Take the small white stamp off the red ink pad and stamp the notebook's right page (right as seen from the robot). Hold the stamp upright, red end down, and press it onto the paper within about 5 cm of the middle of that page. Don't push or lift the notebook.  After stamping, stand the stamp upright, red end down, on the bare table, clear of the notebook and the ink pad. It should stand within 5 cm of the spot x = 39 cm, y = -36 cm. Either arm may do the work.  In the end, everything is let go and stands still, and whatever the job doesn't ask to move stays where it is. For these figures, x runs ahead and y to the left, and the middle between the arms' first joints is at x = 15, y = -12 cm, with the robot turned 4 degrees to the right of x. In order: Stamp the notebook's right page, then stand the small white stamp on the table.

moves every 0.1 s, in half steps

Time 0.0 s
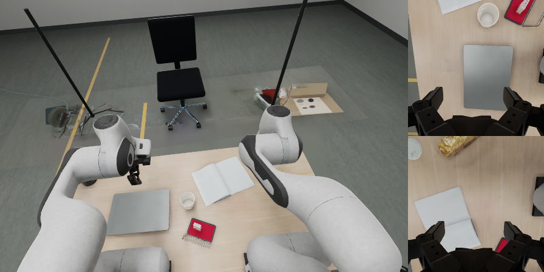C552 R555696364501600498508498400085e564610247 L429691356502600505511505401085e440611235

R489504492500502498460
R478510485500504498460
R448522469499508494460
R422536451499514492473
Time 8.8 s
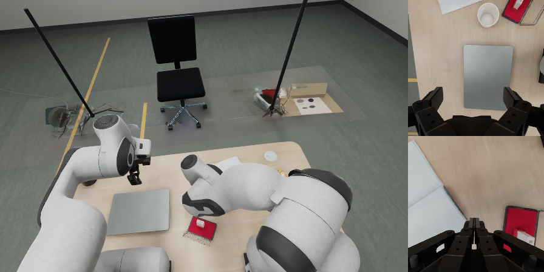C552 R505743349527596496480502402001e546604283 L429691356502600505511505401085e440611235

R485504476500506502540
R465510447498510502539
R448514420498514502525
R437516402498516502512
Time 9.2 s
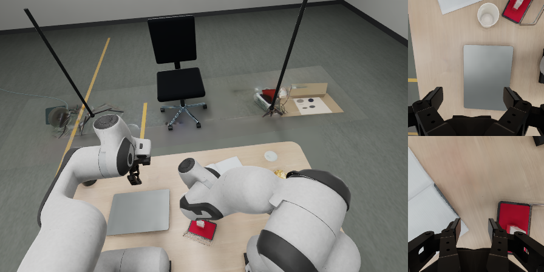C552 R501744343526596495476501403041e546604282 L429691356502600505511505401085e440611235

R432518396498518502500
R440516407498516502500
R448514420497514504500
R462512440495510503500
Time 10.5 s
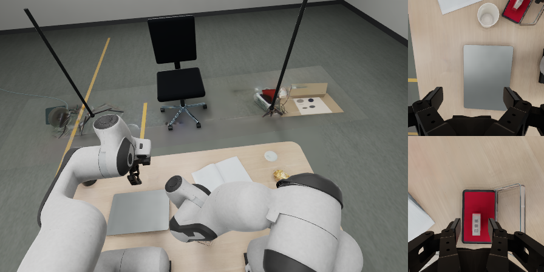C552 R491746326525597493467501405041e545604279 L429691356502600505511505401085e440611235

R491506493
R492504497
R494504501
R495502503
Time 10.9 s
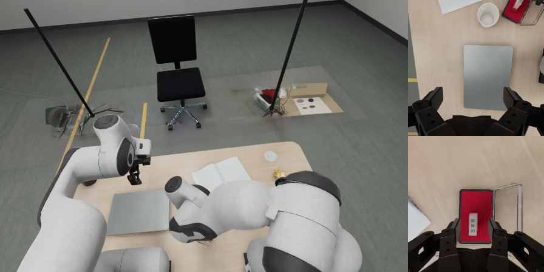C552 R490747325524597491467500405041e545604280 L429691356502600505511505401085e440611235

R497500504
R497498504
R499498504
R499498504
R499498504
R501498504
R501498504
R504498503
R504498503
R504498503
R504498503
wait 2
R502512502
R500526502
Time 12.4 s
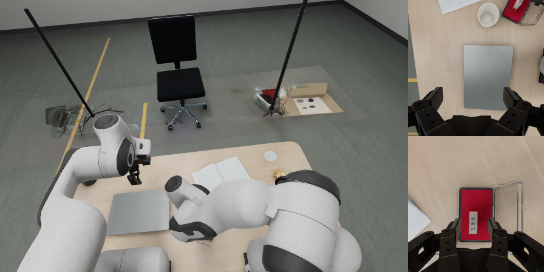C552 R490747325524597491467500406041e544604282 L429691356502600505511505401085e440611235

R500544502
R496560499
R495566493
R494566487494500503500
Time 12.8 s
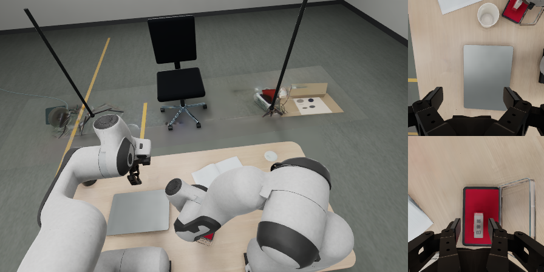C552 R491753327525597494467503406041e544605291 L429691356502600505511505401085e440611235

R494554485494500503500
R493542489
R493528493
R492516499
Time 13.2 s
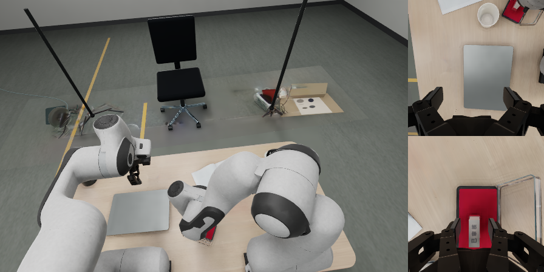C552 R491759325525596490466499406041e544607302 L429691356502600505511505401085e440611235

R492508499
R492504501
R492504501
R494504499
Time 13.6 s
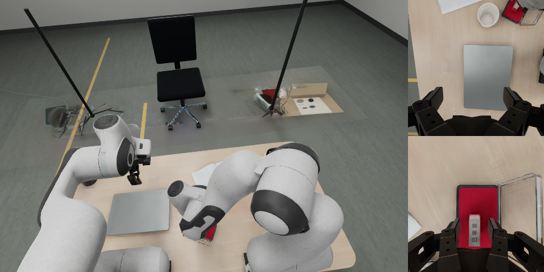C552 R491759326525597491466500406041e544607303 L429691356502600505511505401085e440611235

R494504497
R497504495
R497504495
R499502496
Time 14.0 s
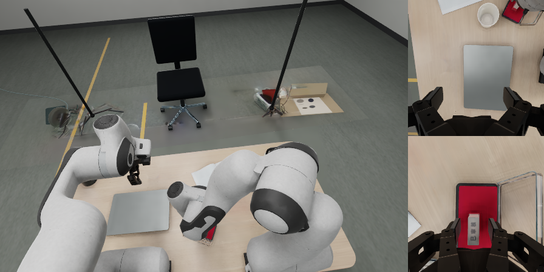C552 R490759325524597491467500406041e543607304 L429691356502600505511505401085e440611235

hold
hold
hold
hold
R500500502500500500460
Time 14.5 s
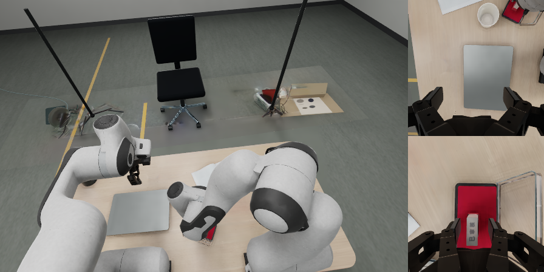C552 R490760325524597491467500406040e543607304 L429691356502600505511505401085e440611235

R500500502500500500460
R500500502500500500461
R500500500500500500476
R500500500500500500486
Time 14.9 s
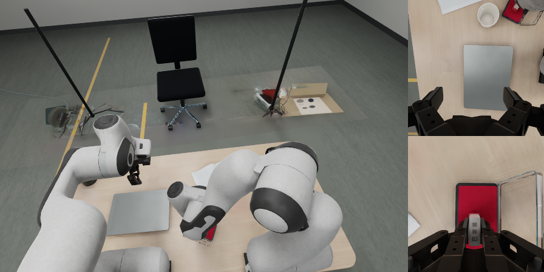C552 R490760325524597491467500406014e543607304 L429691356502600505511505401085e440611235

R500500500500500500486
R500500500500500500486
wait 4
R500488500
R500476500
R500450500
R504426501
R523412525505498497490
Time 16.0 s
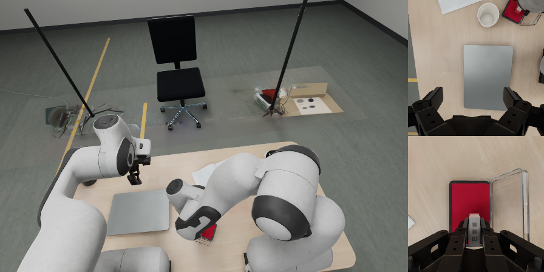C552 R488756324522597486465495406014e544606299 L429691356502600505511505401085e440611235

R542410550509496495490
R565424582511492495490
R581442598508488497490
R593460614504482499490
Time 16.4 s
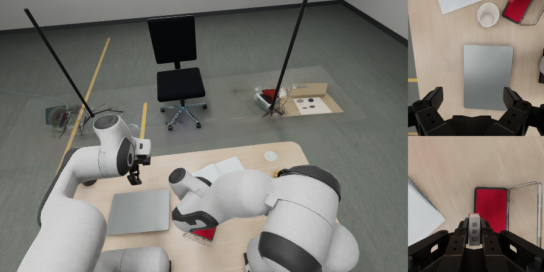C552 R492747333523597492469500405014e545604284 L429691356502600505511505401085e440611235

R603476619498478498490
R608488622499474496490
R606492624499472496490
R596498624498472498490
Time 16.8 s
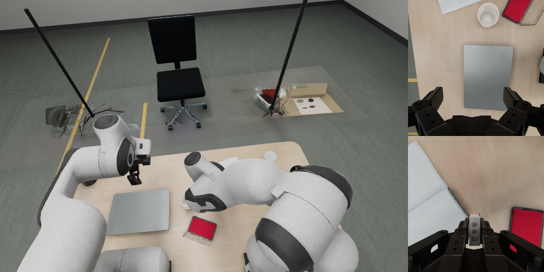C552 R509743354526596496481501402014e547604287 L429691356502600505511505401085e440611235

R584504625498472502490
R577514626495470503490
R575520626494470503490
R573528625494472503490
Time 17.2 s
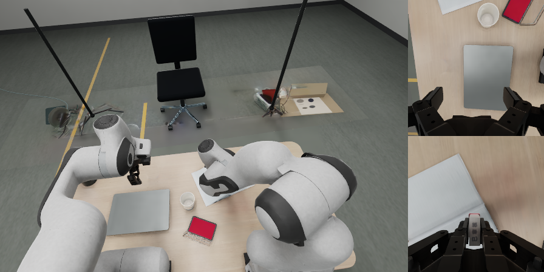C552 R523744373528596501495503400014e551605297 L429691356502600505511505401085e440611235

R572534625494472503490
R565542616493474505490
R558546607493478505490
R541552584495484505490
